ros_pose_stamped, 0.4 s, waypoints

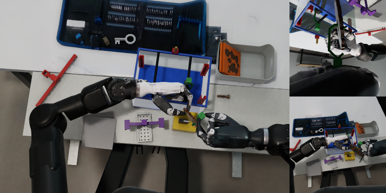R 360 -102 339, 55 60 -58, -73 68 1, 15, tips -33 91 167, -36 131 177, -33 94 115, -52 95 112, -70 99 108. L 389 -69 231, -63 -76 -18, 75 -65 12, 4, tips 4 96 162, 5 128 172, 14 99 111, 32 102 111, 50 107 111. Camera 145 10 1279, 25 5 -97, 20 -98 0
right_pose: {position: {x: 0.3598, y: -0.1018, z: 0.3393}, orientation: {x: -0.353, y: 0.816, z: 0.187, w: 0.417}}
right_gripper: {position: 0.0149}
right_thumb: {thumb_x: -0.0328, thumb_y: 0.0906, thumb_z: 0.1666}
right_index: {index_x: -0.0355, index_y: 0.1314, index_z: 0.1769}
right_middle: {middle_x: -0.0332, middle_y: 0.0936, middle_z: 0.1152}
right_ring: {ring_x: -0.0519, ring_y: 0.0946, ring_z: 0.1125}
right_little: {little_x: -0.0702, little_y: 0.0985, little_z: 0.1084}
left_pose: {position: {x: 0.3892, y: -0.0691, z: 0.2311}, orientation: {x: 0.714, y: 0.283, z: -0.563, w: 0.307}}
left_gripper: {position: 0.0040}
left_thumb: {thumb_x: 0.0038, thumb_y: 0.0962, thumb_z: 0.1619}
left_index: {index_x: 0.0052, index_y: 0.1284, index_z: 0.1716}
left_middle: {middle_x: 0.0136, middle_y: 0.0992, middle_z: 0.1115}
left_ring: {ring_x: 0.0321, ring_y: 0.1024, ring_z: 0.1109}
left_little: {little_x: 0.0496, little_y: 0.1071, little_z: 0.1105}

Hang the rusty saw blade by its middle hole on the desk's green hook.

right_pose: {position: {x: 0.3599, y: -0.1019, z: 0.3390}, orientation: {x: -0.353, y: 0.817, z: 0.187, w: 0.417}}
right_gripper: {position: 0.0000}
right_thumb: {thumb_x: -0.0329, thumb_y: 0.0905, thumb_z: 0.1666}
right_index: {index_x: -0.0355, index_y: 0.1310, index_z: 0.1768}
left_pose: {position: {x: 0.3906, y: -0.0719, z: 0.2286}, orientation: {x: 0.716, y: 0.277, z: -0.563, w: 0.307}}
left_gripper: {position: 0.0302}
left_thumb: {thumb_x: 0.0038, thumb_y: 0.0958, thumb_z: 0.1621}
left_index: {index_x: 0.0053, index_y: 0.1319, index_z: 0.1734}
